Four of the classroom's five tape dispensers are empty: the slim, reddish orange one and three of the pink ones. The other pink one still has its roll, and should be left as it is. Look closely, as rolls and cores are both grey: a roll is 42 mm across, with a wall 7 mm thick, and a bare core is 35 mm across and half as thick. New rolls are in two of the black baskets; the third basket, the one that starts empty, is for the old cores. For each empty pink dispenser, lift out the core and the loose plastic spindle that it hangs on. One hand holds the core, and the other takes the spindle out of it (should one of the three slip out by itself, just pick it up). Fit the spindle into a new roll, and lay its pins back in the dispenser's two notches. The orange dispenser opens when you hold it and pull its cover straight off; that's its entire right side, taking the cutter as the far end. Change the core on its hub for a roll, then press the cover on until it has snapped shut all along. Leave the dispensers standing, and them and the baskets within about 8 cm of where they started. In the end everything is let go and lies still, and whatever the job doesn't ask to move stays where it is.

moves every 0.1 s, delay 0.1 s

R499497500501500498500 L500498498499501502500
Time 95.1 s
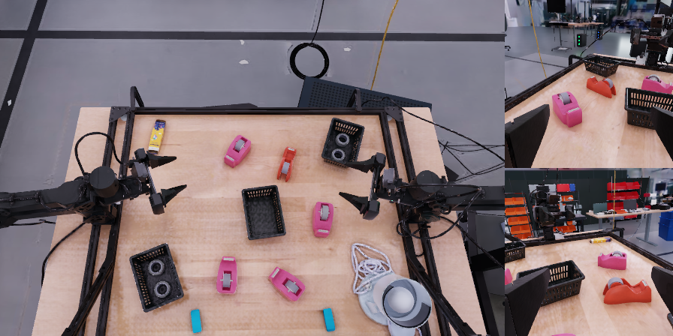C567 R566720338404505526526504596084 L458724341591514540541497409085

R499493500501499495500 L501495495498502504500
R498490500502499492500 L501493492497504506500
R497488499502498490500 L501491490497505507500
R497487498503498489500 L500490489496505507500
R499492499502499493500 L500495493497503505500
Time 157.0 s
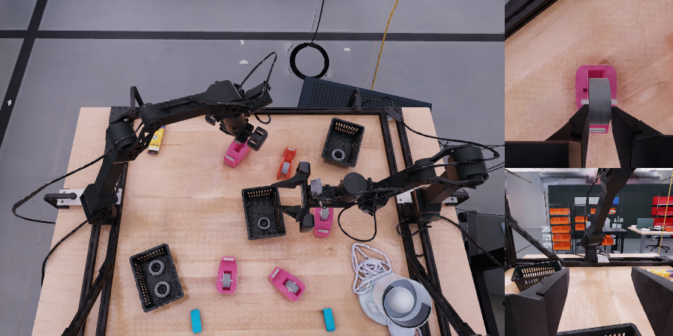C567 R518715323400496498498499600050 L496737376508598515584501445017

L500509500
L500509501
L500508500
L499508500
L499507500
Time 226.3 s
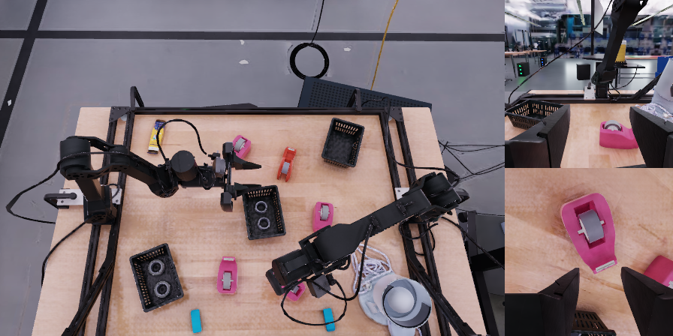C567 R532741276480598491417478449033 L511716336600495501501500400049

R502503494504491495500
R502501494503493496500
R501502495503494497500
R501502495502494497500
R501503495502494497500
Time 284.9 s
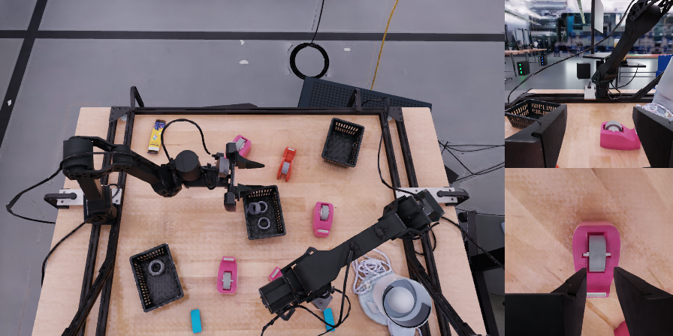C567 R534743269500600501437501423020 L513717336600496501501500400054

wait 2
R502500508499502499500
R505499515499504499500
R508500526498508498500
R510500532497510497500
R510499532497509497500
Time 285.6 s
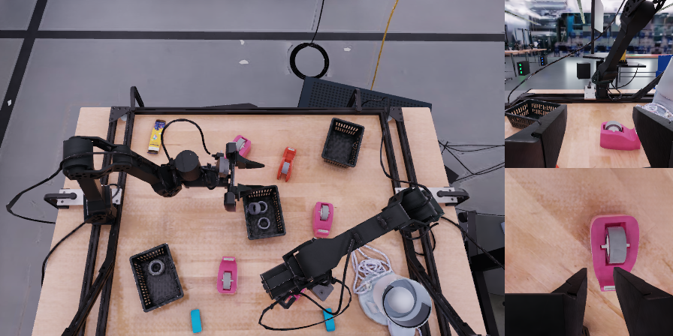C567 R536743277502600499431501427019 L513717336600496501501500400054

R510499532497509498500
R510499533497510498500
R509501535496512497500
R506500523497507498500
R506500523497508498500
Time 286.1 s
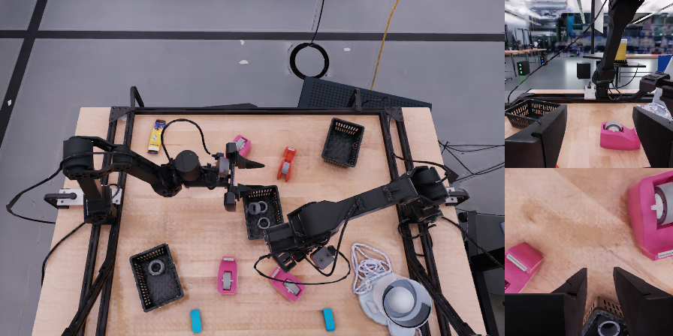C567 R540742293506600493419500441019 L513717336600496501501500400054

R507500529497510498500
R508501536496512497500
R505500523497507498500
R504500522497508499500
R504500529496511499500
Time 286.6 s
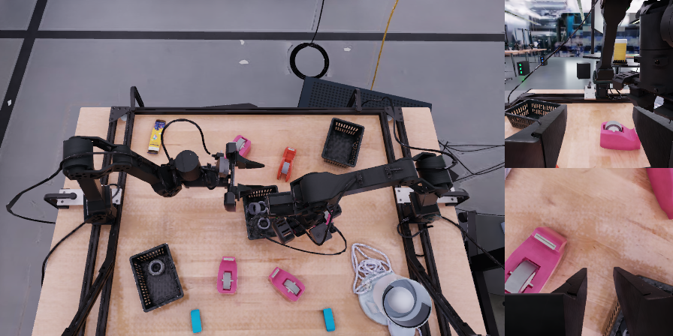C567 R543742307507599487411500454019 L513717336600496501501500400054

R504501536495513498500
R503501535495512498500
R502501535495512498500
R501502534495512498500
R498502534495513499500
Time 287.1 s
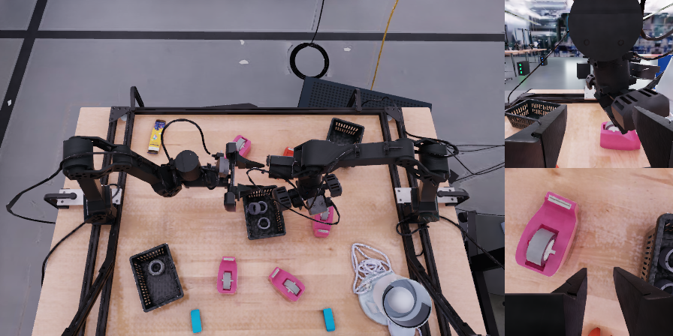C567 R543742324506597477403500474019 L513717336600496501501500400054

R497502534495513500500
R496501534495512500500
R496501535495512500500
R494502535495512500500
R493503536495512500500
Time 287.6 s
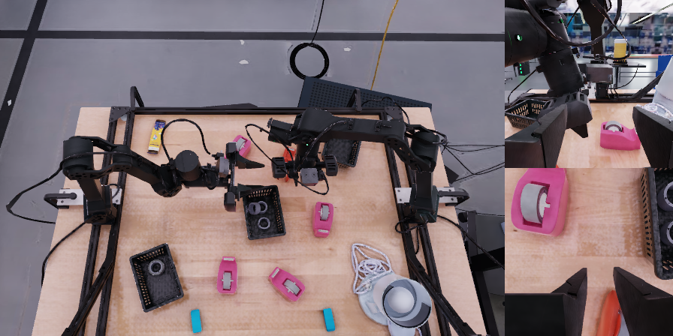C567 R541743341501595469400499496019 L513717336600496501501500400054

R495501522497508500500
R495502521497507500500
R493502528496509500500
R492502534495511500500
R494502523497508500500
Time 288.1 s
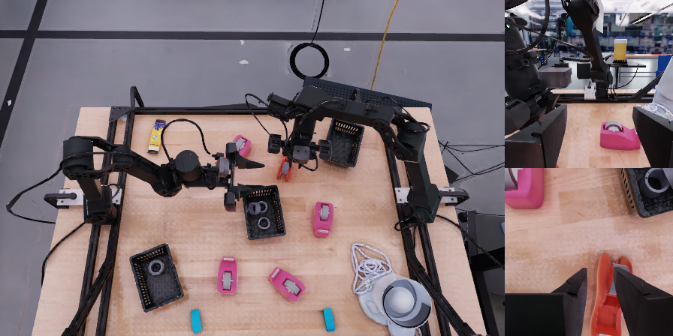C567 R538744356495593463401500513019 L513717336600496501501500400054

R495501519498506501500
R495501518498505501500
R495501518498505501500
R495502514498505500500
R496501511498504500500
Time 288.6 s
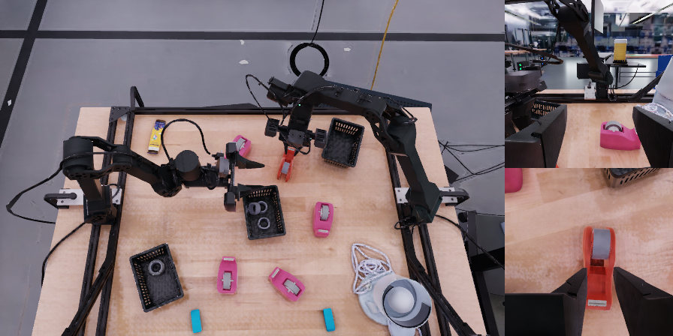C567 R535745366490591460403499523019 L513717336600496501501500400054

R497501508498503500500
R498500506
R498500505500501501500
R498500505500502500500
R498501505
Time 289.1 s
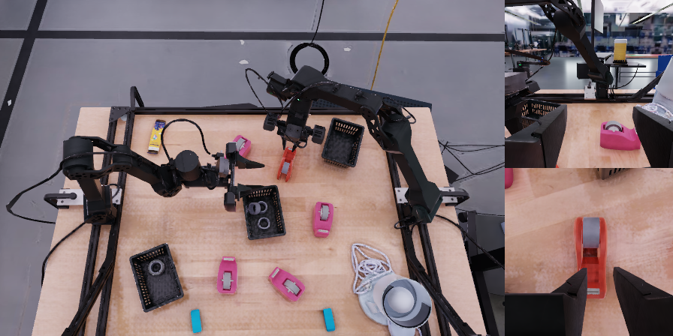C567 R534745369488590459404500527019 L513717336600496501501500400054

R498500505499501500500
R499501504499501501500
R499500503
hold
hold
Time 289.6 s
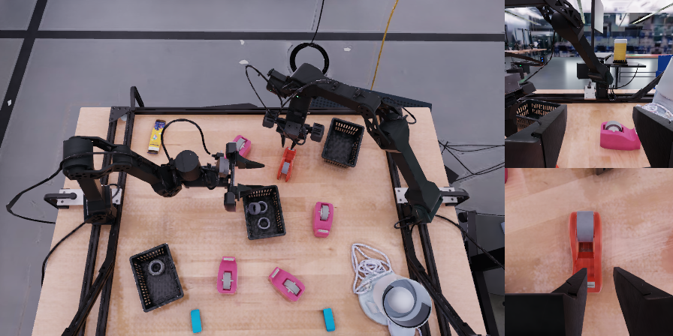C567 R533746372487590459404499529019 L513717336600496501501500400054

hold
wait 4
R499504498499501499500
R498506497
R498513494
R497517492
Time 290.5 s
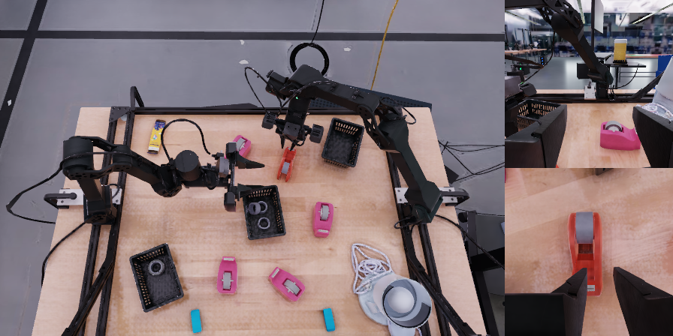C567 R533748371487590458404500529019 L513717336600496501501500400054

R496517492
R497516492
R498513494
R498512495
R498509495
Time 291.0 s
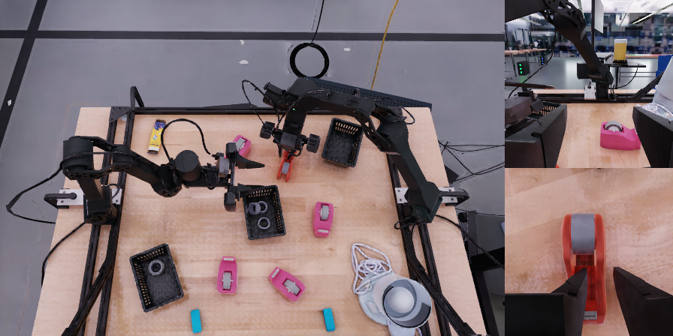C567 R531755367487590458404500529019 L513717336600496501501500400054

R499508496
R499505498
R499503499
R500502499
hold
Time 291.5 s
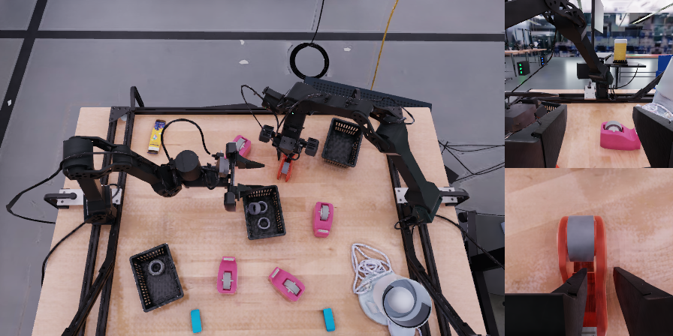C567 R531758366487590458404500529019 L513717336600496501501500400054

R501501500500500499481
R501501500500500499481
R500501500500500500491
R500501500500500500491
R501501499500500500491
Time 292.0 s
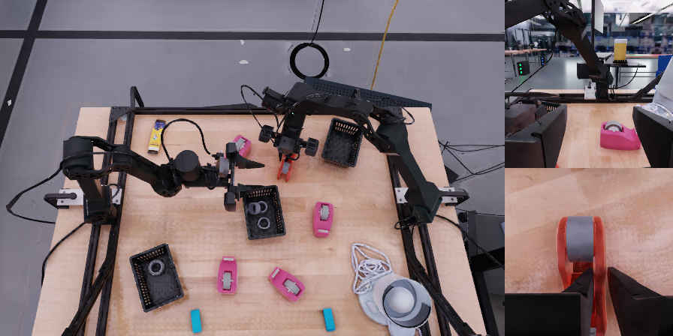C567 R531758366487590458404500529010 L513717336600496501501500400054

R501497500
R501494500
R500485500
R500478500
R500472500
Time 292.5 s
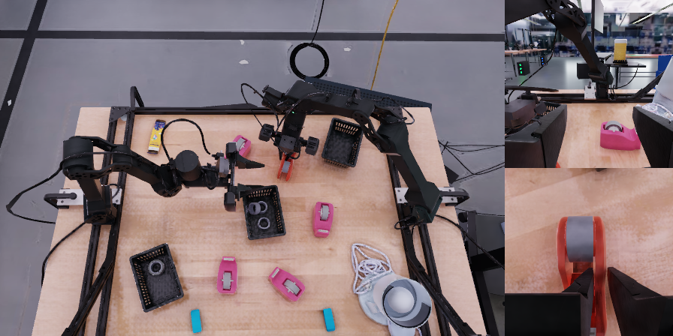C567 R531755366487590458404500529010 L513717336600496501501500400054

R501469500
R500470500
R500473500
R501483500
R501490500
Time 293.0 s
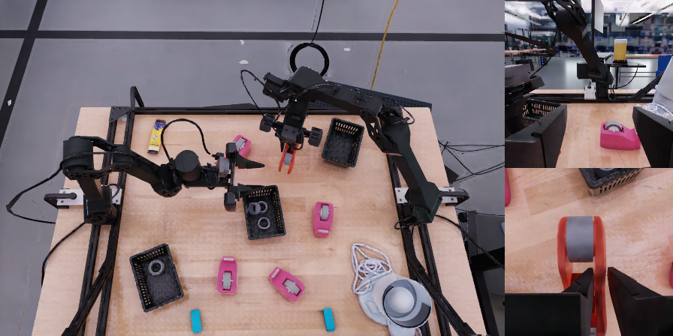C567 R531741366487590458404500529010 L513717336600496501501500400054

R500495500
R500497500
hold
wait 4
R502500496500502497491
R503499493501505495491
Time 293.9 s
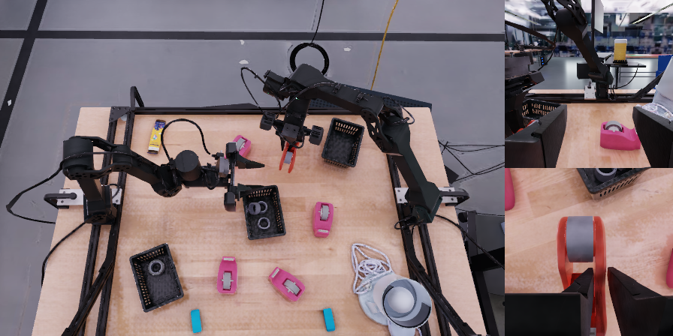C567 R531739366487590458405500530010 L513717336600496501501500400054

R507499486502510492491
R509498481503513490491
R508498479504515489491
R508498478505515489491
R508499479506516490491
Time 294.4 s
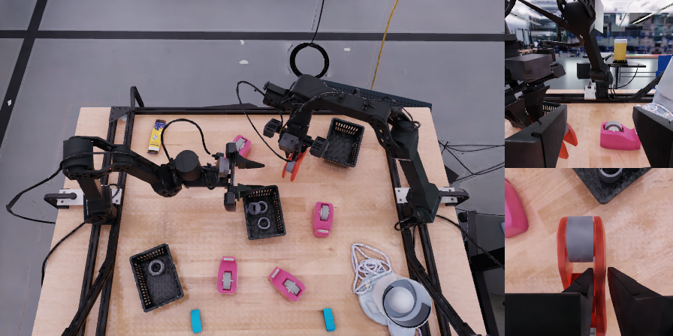C567 R534738358495594465413513548010 L513717336600496501501500400054

R508499479506517491491
R507498480506517492491
R507498480506517492491
R507499481507518493491
R507499481507518494491
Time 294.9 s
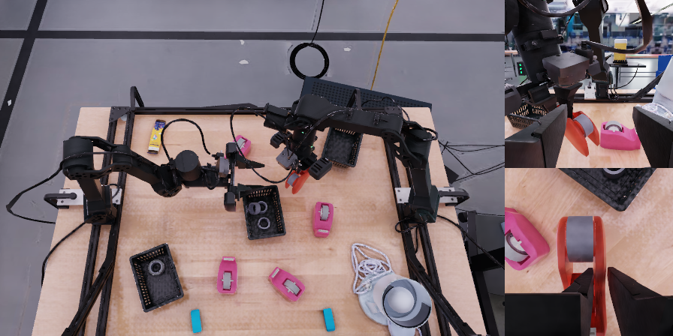C567 R538737348501597477433517572010 L513717336600496501501500400054

R506499482508518495491
R505498481508518496491
R505499481508518497491
R505499481507518498491
R505499482507519499491
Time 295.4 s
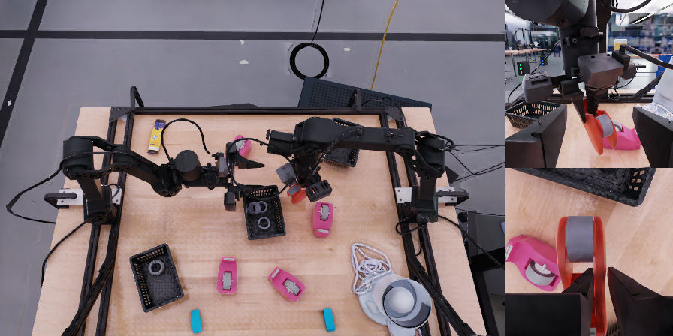C567 R541736338503600491460509591010 L513717336600496501501500400054

R504498482507519500491
R504499483507519501491
R503499483508519501491
R503499482507518502491
R502499483507518504491
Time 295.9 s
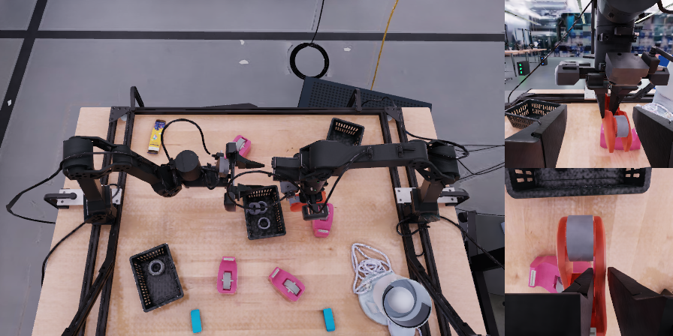C567 R543735330501600504491496600010 L513717336600496501501500400054

R502500484507518505491
R501499484506519505491
R501499483505519506491
R500499483505518507491
R500500483505518507491
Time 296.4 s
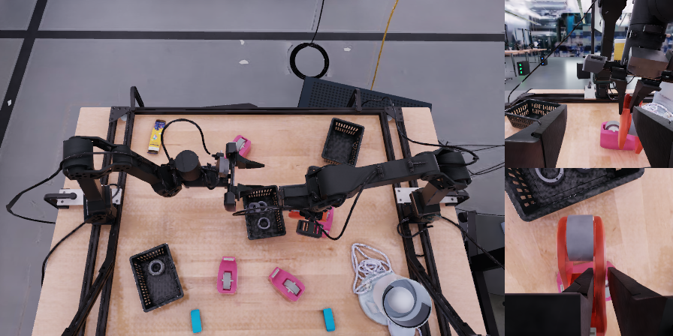C567 R544735321495599516523485596010 L513717336600496501501500400054

R500500483505518508491
R499499483504518509491
R498500484503517510491
R497499483502517511491
R498501483502517510491
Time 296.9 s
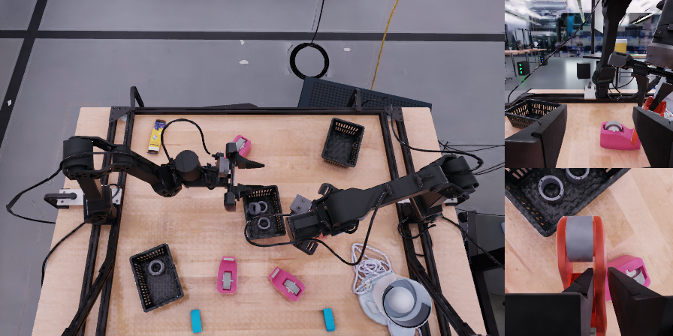C567 R544734313486595527553484583010 L513717336600496501501500400054

R498500482502516511491
R497500483501516512491
R496500483500516512491
R497500483499516512491
R497500483499515513491
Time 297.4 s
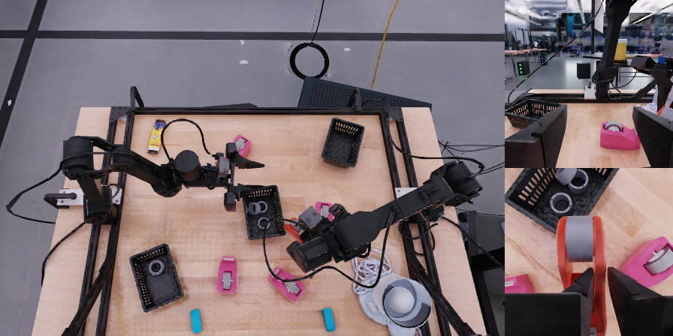C567 R543734304475591534576496564010 L513717336600496501501500400054

R496500482498515513491
R495500482498515513491
R495500482497514514491
R495500482496514515491
R495500482495514514491
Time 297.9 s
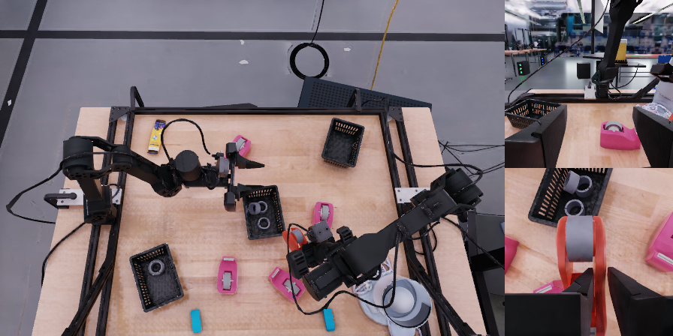C567 R541734295463585539588518543010 L513717336600496501501500400054

R494501482495513514491
R494500482495513514491
R494500483494511513491
R495500485494509511491
R495500488496507509491
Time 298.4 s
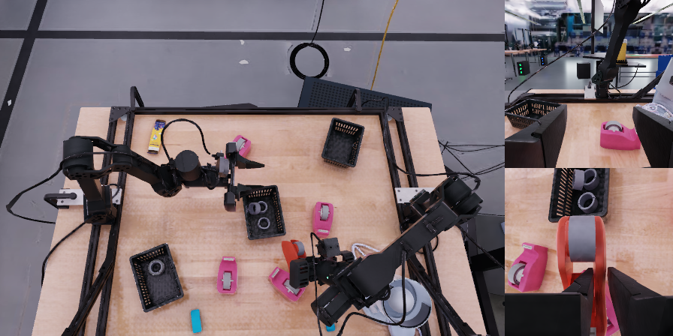C567 R539734286452578540588543521010 L513717336600496501501500400054

R498501493498505506491
R498499494498504505491
R497501495498503504491
R497500495498503504491
R498500495498503504491
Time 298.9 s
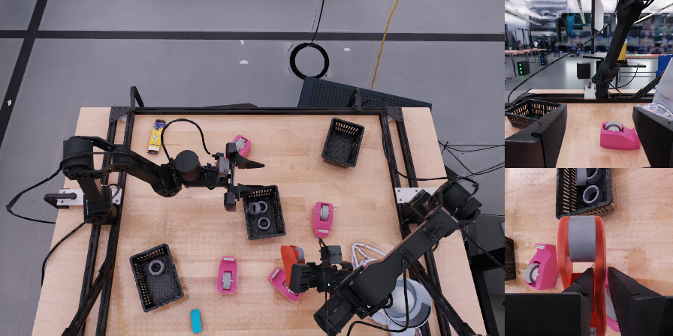C567 R537735282448575541585552512010 L513717336600496501501500400054

R498501496498503503491
R498500496498502503491
R499500497499502503491
R499500496499502502491
R499500498
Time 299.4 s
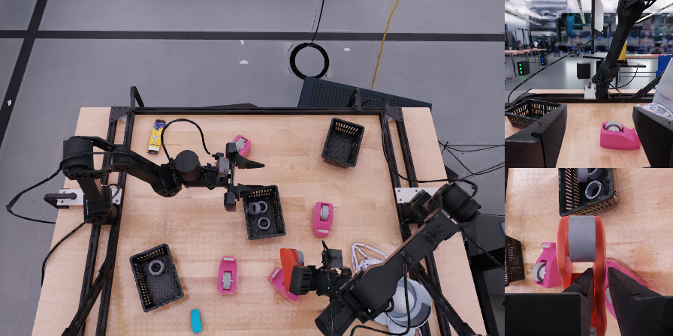C567 R536735280446573541582557508010 L513717336600496501501500400054

hold
hold
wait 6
L501501499498500500500
L503502495494501501500
L506502490489501503500
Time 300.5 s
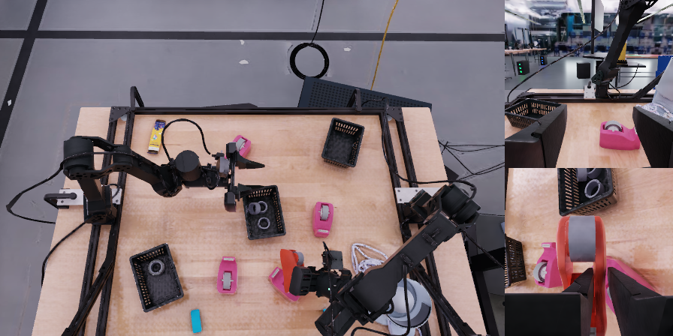C567 R536735280446573541582557506010 L513717336600496501501499400054

L508503485483501506500
L509504480479501508500
L509505477476500510500
L508505474475500511500
L506504472474499511500
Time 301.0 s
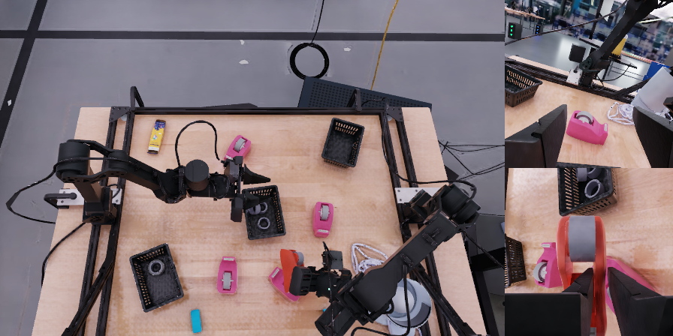C567 R536735280446573541582557506010 L518719326600509500503466406054

L504504472474497511500
L501503472476496510500
L499502475479496510500
L497502477481497509500
L496501481484497507500
